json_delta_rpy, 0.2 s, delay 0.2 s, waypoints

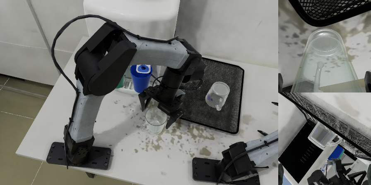R 165 -366 92, 62 69 -38, -73 32 -60, 98. L 141 -4 72, -31 21 -93, -56 -83 0, 98. Camera -223 15 719, 57 6 -82, 11 -99 0

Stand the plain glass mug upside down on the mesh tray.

{"right": {"position": {"x": -0.6, "y": -0.9, "z": -0.1}, "rotation": {"roll": 0.1, "pitch": 0.1, "yaw": -0.2}}, "left": {"position": {"x": -1.2, "y": -1.8, "z": -16.6}, "rotation": {"roll": -0.8, "pitch": -0.8, "yaw": -0.1}, "grip": 1.00}}
